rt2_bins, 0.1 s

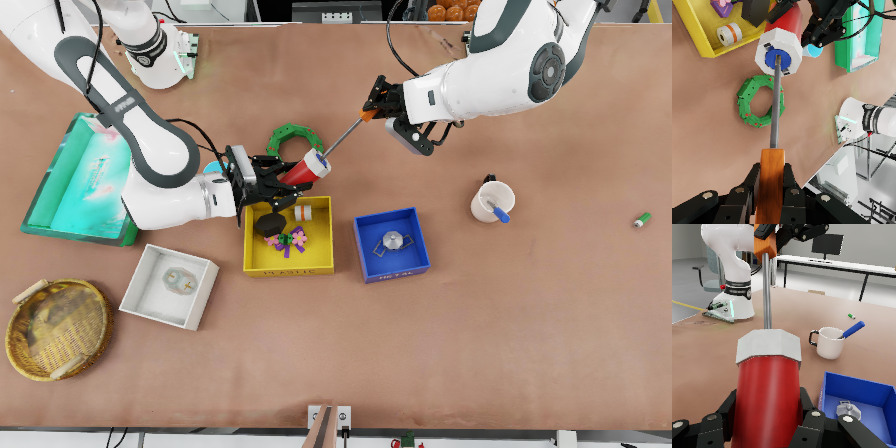R 473 -53 237, -37 86 -35, 90 43 10, 53. L 388 95 359, -36 -57 -74, -25 -71 66, 22. Camera 860 33 1039, -32 -1 -95, 0 100 -1

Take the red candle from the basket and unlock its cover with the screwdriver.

0 128 128 128 129 126 126 218 128 128 128 123 139 136 255
